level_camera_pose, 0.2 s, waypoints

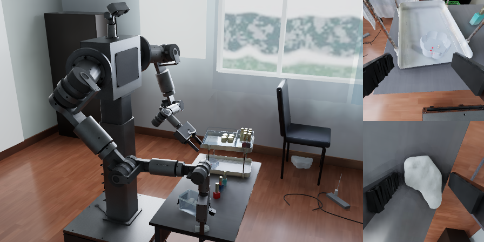R 95 988 1338, 0 100 0, -16 0 -99, 68. L 108 903 2010, 70 65 -29, -38 -1 -93, 79. Camera 1004, 0 34 94, 100 0 0
R524747584500600500484500401068 L527726752570565471462499407079

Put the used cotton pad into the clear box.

R524747584500600500483500401063 L527726752570565471462500407080
